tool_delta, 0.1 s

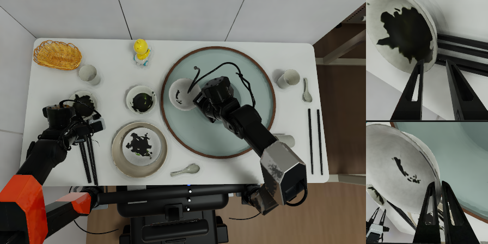R 84 733 190, -42 84 35, 64 55 -54, 6. L -337 786 137, -9 88 47, 16 48 -86, 25. Camera 853, 5 98 17, 100 -5 0

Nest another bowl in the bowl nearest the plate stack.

R487480509502501500494 L500500500500500500501
